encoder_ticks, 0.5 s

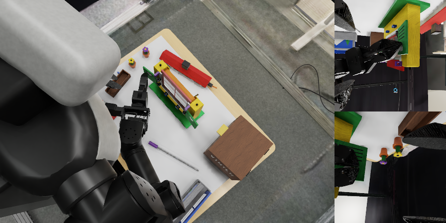R joints -11 -19 83 -87 66 31 -6, 304 147 138, 67 66 -34, 24 24 94, 0. L joints 26 42 -18 -78 84 31 -63, 196 165 169, 49 -87 -1, 0 -1 100, 92. Camera 117 -236 1142, 15 19 -97, 78 -62 0
1921,1827,2987,1063,2805,2400,1984,0,2339,2523,1844,1155,2998,2399,1335,92

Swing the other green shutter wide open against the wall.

1925,1821,2988,1052,2808,2407,1987,0,2358,2532,1855,1129,3005,2390,1371,52
